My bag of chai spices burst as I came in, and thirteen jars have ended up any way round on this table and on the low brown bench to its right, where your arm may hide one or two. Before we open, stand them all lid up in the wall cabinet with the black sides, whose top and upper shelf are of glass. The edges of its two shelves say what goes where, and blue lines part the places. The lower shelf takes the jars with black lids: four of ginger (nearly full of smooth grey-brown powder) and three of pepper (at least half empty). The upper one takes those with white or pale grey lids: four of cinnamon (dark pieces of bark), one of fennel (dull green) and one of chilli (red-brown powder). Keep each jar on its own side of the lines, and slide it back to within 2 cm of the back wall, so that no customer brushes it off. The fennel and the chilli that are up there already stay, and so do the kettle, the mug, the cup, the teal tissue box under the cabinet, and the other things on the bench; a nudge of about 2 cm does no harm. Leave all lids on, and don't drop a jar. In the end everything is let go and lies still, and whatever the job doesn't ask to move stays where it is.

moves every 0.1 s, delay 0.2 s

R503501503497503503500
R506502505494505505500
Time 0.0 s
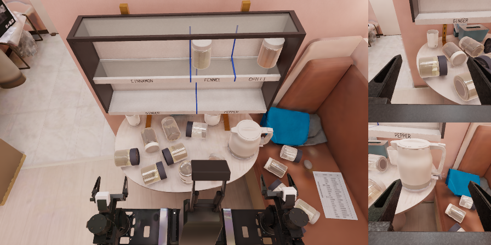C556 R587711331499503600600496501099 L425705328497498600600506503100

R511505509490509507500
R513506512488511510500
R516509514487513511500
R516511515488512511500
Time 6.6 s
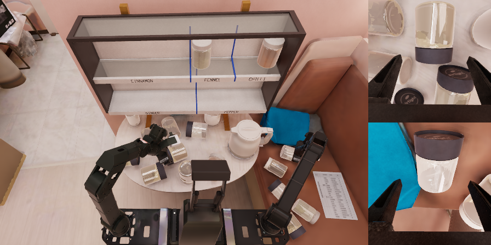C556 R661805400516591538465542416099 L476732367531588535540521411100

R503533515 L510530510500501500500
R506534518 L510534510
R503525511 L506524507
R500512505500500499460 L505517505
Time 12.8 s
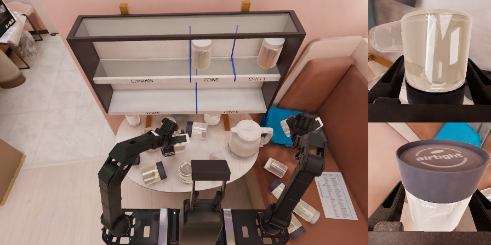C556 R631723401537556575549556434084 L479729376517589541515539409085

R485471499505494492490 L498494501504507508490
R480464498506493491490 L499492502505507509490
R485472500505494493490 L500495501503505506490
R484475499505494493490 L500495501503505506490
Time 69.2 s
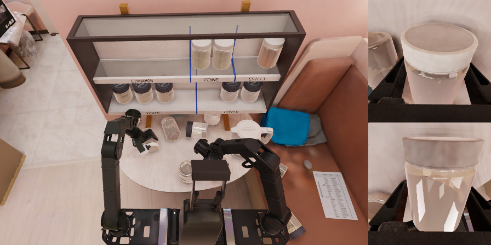C556 R532748352508599511592497460078 L450748390538592510413539470079

R497465503 L500465504
R496471503 L500471504
R497484502 L499483503
R497493501 L499491503
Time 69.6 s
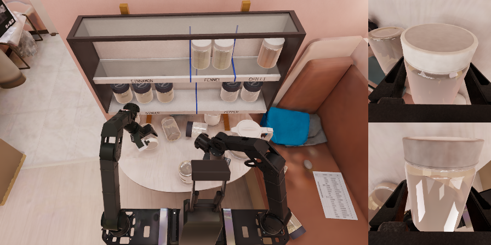C556 R532738353507599512592498460078 L451738391538592510413540470079

R498497500 L498496502
R498497500 L499497501
R498497500 L499497501
R498497501 L499497501
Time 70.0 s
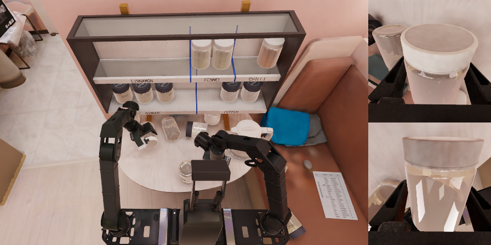C556 R531736353507599512592499460078 L450737391538592511413540470079

R498497501 L499498501
R499498501
hold
hold
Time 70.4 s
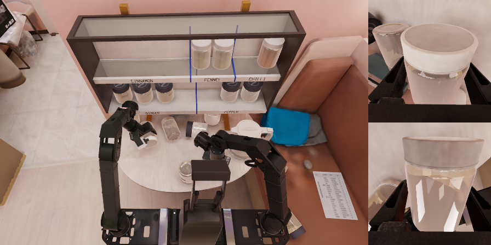C556 R531736353506599513592500460078 L450736392538592512413540470079

hold
L499495497500496497490
L498490493500493494490
L495484490500488491490
L494481489500485490490
L493478490500484489490
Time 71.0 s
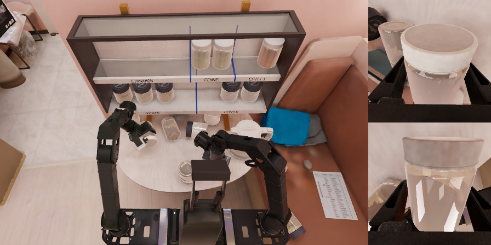C556 R531736353506599513592500460078 L450732390544588516420546462079

L494476491501484488490
L494476495501484489490
L494475497501485489490
L494474500502485488490
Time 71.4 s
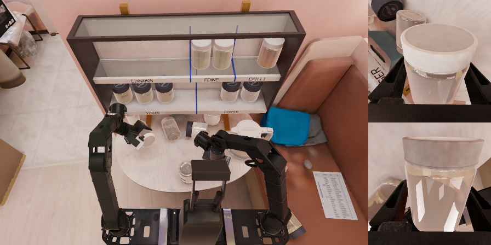C556 R531736353506599513592500460078 L447721386553579529443559443079

L493473502502484488490
L493473503502484489490
L493473504502485489490
L493472504502485488490
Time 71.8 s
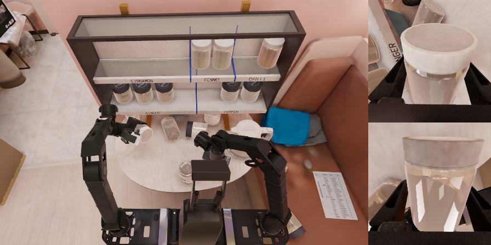C556 R531736353506599513592500460078 L445712387557571541465567434079

L492471505502485488490
R500492503504498500490 L492471505502485489490
R500484505509497499490 L492471505502485488490
R498472509514495499490 L493471504502486488490
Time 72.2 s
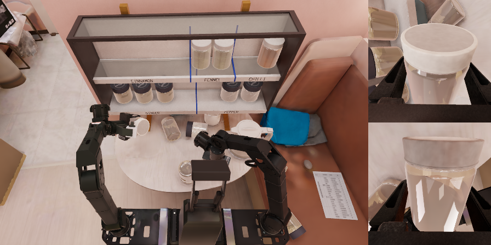C556 R531734354506598516592500461078 L442699390557559557497571430079

R496466511517493499490 L492471504502486488490
R497462514518493499490 L492470505503486488490
R498461514518493499490 L492470505503485488490
R501460515519494499490 L492471505503485488490
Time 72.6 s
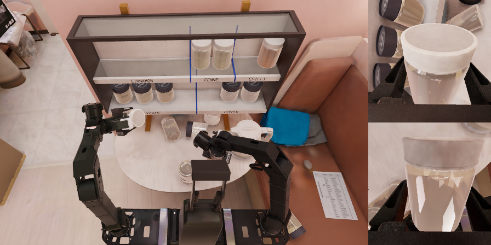C556 R530723358506593536595505469078 L439688391555549568521571432079

R503460516519494499490 L491471505503486488490
R507459519519495499490 L491472504503486488490
R510458521520496499490 L491472504503486488490
R515456522520497499490 L492471504503486488490
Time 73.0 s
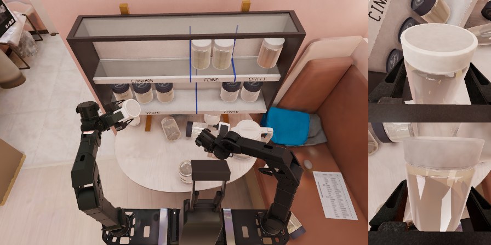C556 R532707364505581559598508480078 L436677393546538580548565442079

R518457522520498499490 L492472505503486488490
R521456523520500498490 L492471505504487488490
R521456523520500498490 L493470504505487487490
R518460521517501499490 L494474504505489489490
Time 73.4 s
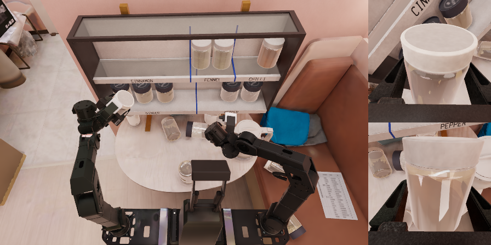C556 R538690373504561579599509488078 L431667395534529590571555456079

R517465518515501499490 L496477503505491491490
R514469516514501498490 L496480503504492491490
R515469515514502499490 L496480503504493491490
R515468515514501499490 L496480504504492491490
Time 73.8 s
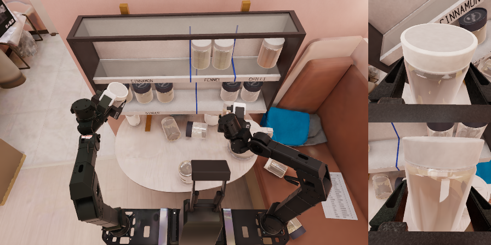C556 R544675380505543590599507492078 L428658396523520595585544471079

R515467515513501499490 L496480504504492491490
R515467515513502499490 L497481504504492491490
R515466516514502498490 L495480504504492491490
R514468515514502499490 L496481504504493491490
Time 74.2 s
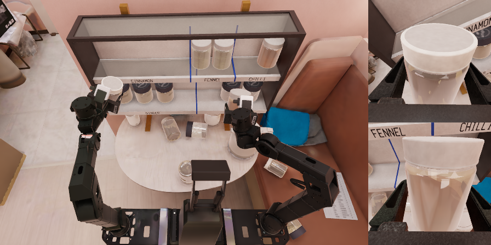C556 R549663386506526596600505492078 L425651397512514598593533484079

R515467515514502499490 L495483504503492491490
R515467516515502498490 L495485505503491490490
R514469514514502498490 L496485505503492491490
R514470517514502498490 L496484507504491490490
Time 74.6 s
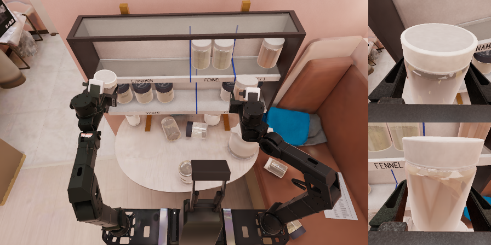C556 R554650392508507599600502492078 L423643398501507600598520498079

R515468522516501497490 L494481508505489488490
R513477530512502498490 L495484519505491489490
R510487535508502499490 L496488529504493491490
R506496538504501499490 L497498538501497496490
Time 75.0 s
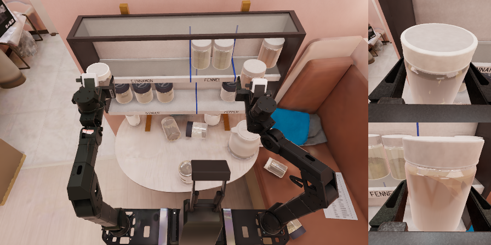C556 R559639400508488599600500492078 L420636401487501599599504513079

R505502539 L499504541
R504502538 L499506541
R504499527 L499504529
R504499527 L499504529
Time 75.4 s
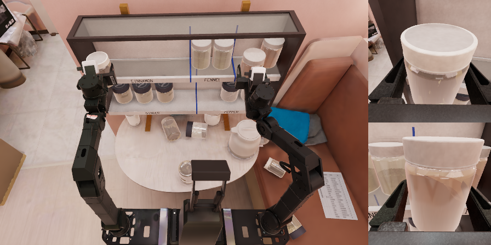C556 R560640414508486599600498491078 L418636415484501599599501516079

R504498531 L499503533
R504500534 L499502535
R503503529 L499506531
R503502523 L499506525
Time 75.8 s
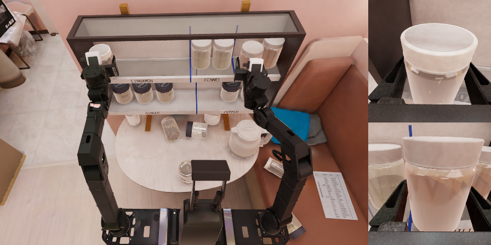C556 R561641427509486599600498491078 L418637428484501599599501516079

R504498517 L499505520
R504497514 L500502516
R503498512 L500503513
R503499510 L500504511
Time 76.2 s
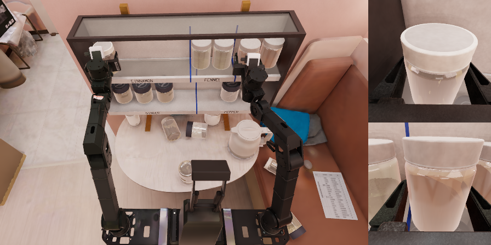C556 R561642433509486599600499491078 L417639435484501599599501516079

R503499509 L500503510
R503499508 L500503509
R502498508 L500503509
R502498508 L500503509
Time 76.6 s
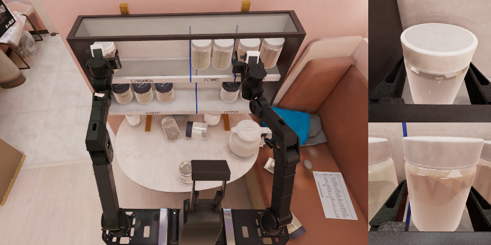C556 R561643437509486599600499491078 L417640438484501599599501516079

R502498506 L500502507
R503498503 L500502504
R503497501 L500503503
R502496500 L500502502
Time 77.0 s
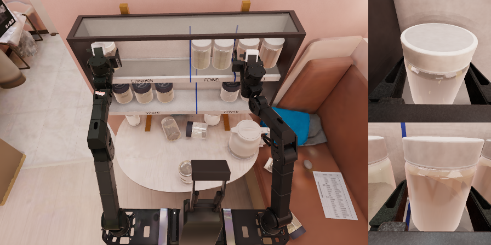C556 R561644439509487599600499491078 L417640440484501599599501516079

R502496500 L500502502
R502496500 L500502502
R502497500 L500502502
R501498500
hold
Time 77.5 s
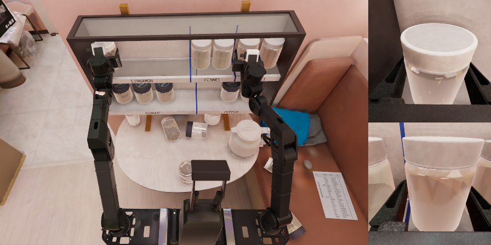C556 R562643439509486599600499491078 L417640441484501599599501516079

hold
hold
R500500500500500500514
R500500500500500500511
R499500500500500500509
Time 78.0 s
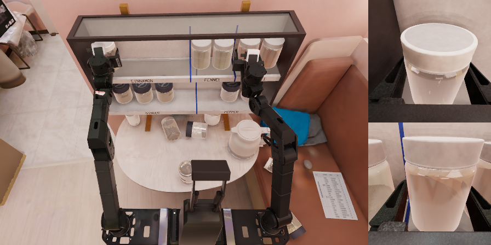C556 R562643439509485598600499491079 L417640441484501599599501516079

R497505500
R495505486
R494503472
R493500462
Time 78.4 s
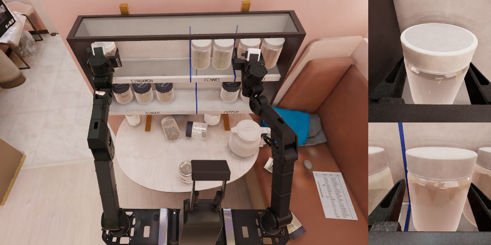C556 R562642437510484598600500490088 L417640441484501599599501516079

R494500461
R495505462498500500500
R495507465
R502514468496502503511
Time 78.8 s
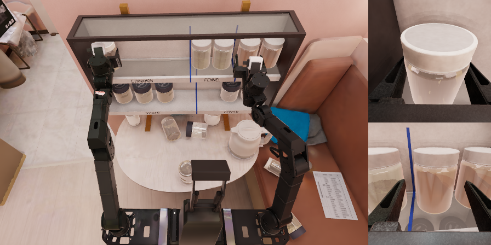C556 R561640422510483598599501490088 L417640441484501599599501516079

R508519469495503506511
R513527474494505508507
R517530479494506510500
R517531482494506509500
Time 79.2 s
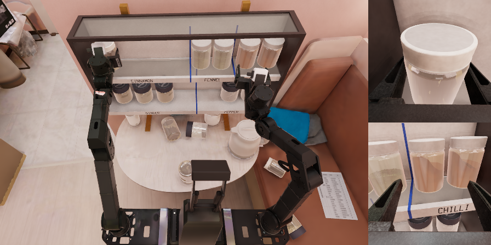C556 R565644410516488598598510485098 L417640441484501599599501516079

R518532483494506508500
R519532483494506509500
R520531484494507509500
R521532484494507508500
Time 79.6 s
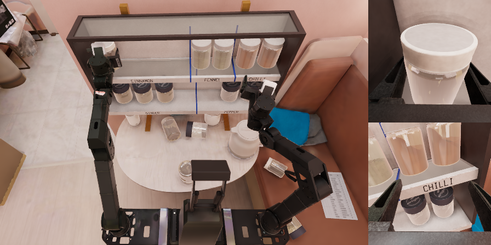C556 R572654403525496597594524476099 L417640441484501599599501516079

R521533483495507508500
R522534483495507508500
R515526487495505505500
R515526487495505505500
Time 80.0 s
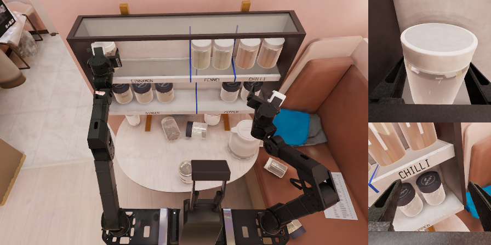C556 R580665397534505594587536467099 L417640441484501599599501516079

R518529485495506508500
R517527486495506506500
R515525487495505505500 L500500500500500499514
R516526486496506506500 L500500500500500499510
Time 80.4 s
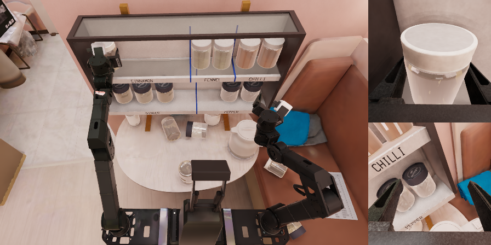C556 R586674392539513591580543459099 L417640441484501599599501516079

R519531484495507507500 L501500495500500500508
R520534483495507508500 L503500490
R520533483495507507500 L503500487
R519532482495508507500 L505497476
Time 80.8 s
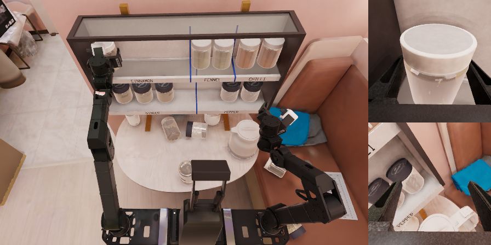C556 R593685386546522586569552450099 L417640439484501599599500516088

R519533482495508508500 L506499468
R518531483494507507500 L506499466
R512522488495504504500 L504500477
R509517490497504503500 L504504483499499499511
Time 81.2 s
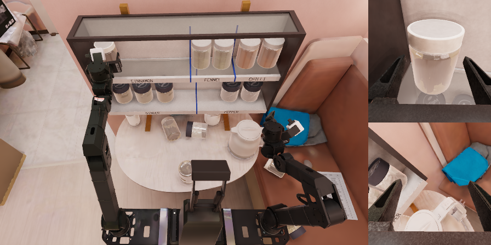C556 R600694381551530581559557442099 L419639429484500599599500516088

R509517490497504504500 L504506484498499499511
R509517491496504504500 L505507485498500499506
R508514492497503503500 L504502486
R506513493497502502500 L503501488499500499500
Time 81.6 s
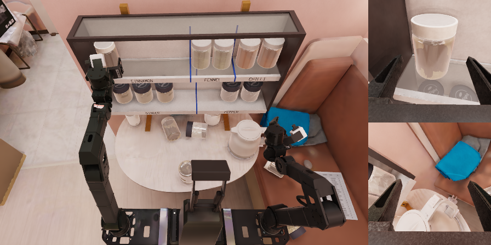C556 R603700377553536577552559438099 L420640422484502599599500516098

R505512493498502502500 L503503491
R505510494498502501500 L502503492
R504510494498502501500 L503504492499500499500
R504509495498502502500 L502503492
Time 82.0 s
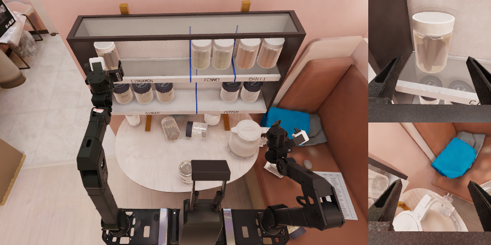C556 R605703376554538575549559436099 L421640419484502599599500516098

R504509495498502502500 L502501493499500499500
R503506496 L501501496
R501505497 L501502498
R500504498 L501502499
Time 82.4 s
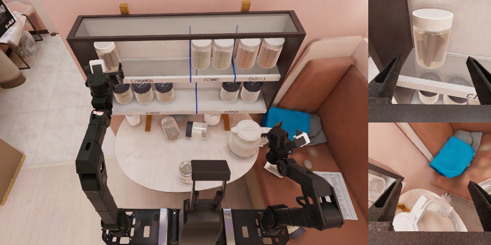C556 R606704375555539574546560435099 L422640416484503599599499516098

R500504498 L500502499
R500504498 L500502499
R500504498 L500502499
R500503499
R500502499
hold
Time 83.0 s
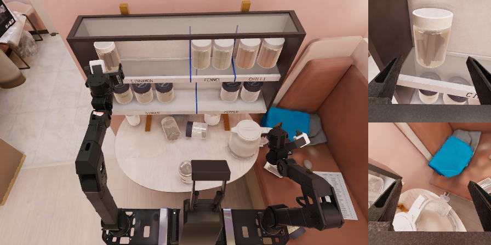C556 R606705374555540574546560434099 L422640416484503599599499516098

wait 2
R507512493498503504500 L507509490495500495500
R514524486497507508500 L513519480490500491500
R512520488497506505500 L511513484493500495500
R512520488497506505500 L511514485492500494500
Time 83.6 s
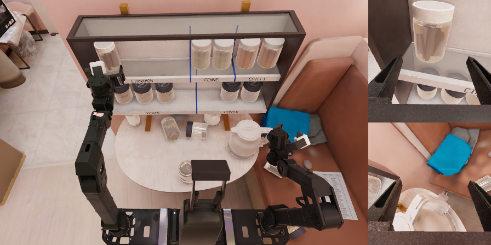C556 R609710371556545570538561430099 L425645412484512598598492517098

R514524486497507508500 L514523484488500490500
R511519488497506506500 L512518488490500494500
R511520487497506506500 L511514487491500494500
R513525485497508509500 L514519483489500490500
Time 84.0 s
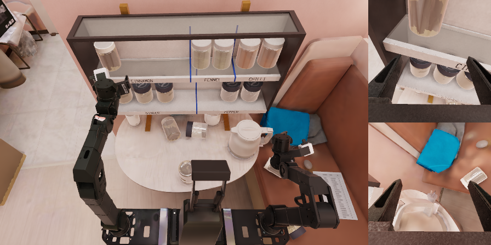C556 R613718367556552564527561426099 L429653406485528595597485520098

R512520488497506506500 L511514487492500493500
R511520488496506506500 L512515488491501493500
R513525485496508508500 L514521485488500490500
R510520488497507506500 L511516489491500494500
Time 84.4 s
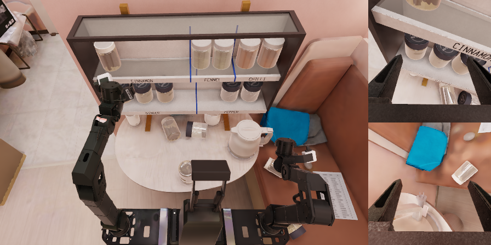C556 R617725363556559558516561422099 L433660401488540591594477523098

R510521487497507506500 L512517489491500493500
R512524485497508509500 L516523485488500490500
R510520487496507506500 L512517489491501494500
R510520486496508506500 L512518490490500493500
